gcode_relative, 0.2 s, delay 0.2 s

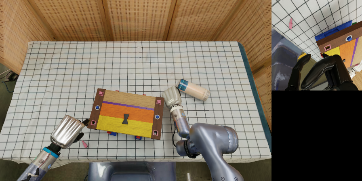R 484 -215 37, 8 -5 -100, 91 40 6, 19, tips -20 101 105, -40 119 134, -40 85 90, -52 87 72, -66 87 59. L 299 189 177, 4 -46 -89, 86 -44 26, 30, tips 16 95 111, 39 121 136, 33 85 81, 45 87 64, 61 89 53. Camera 204 -32 850, 37 1 -93, 1 -100 -1

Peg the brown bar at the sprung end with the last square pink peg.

T1 G91 G1 X0.0 Y0.0 Z0.0 A0.0 B0.0 C0.0 S25.1
T2 G91 G1 X-6.7 Y24.8 Z-8.9 A5.0 B-1.1 C-1.8 S27.9
